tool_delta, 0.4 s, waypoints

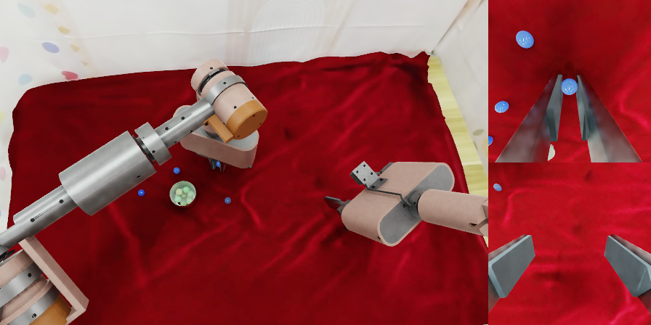R 195 582 184, -31 87 39, 77 -1 64, 67. L -38 663 264, -1 100 -2, 94 0 -35, 12. Camera 695, 2 93 38, 100 -2 0

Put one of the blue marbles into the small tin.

R500500500500500500501 L481489483501496500496
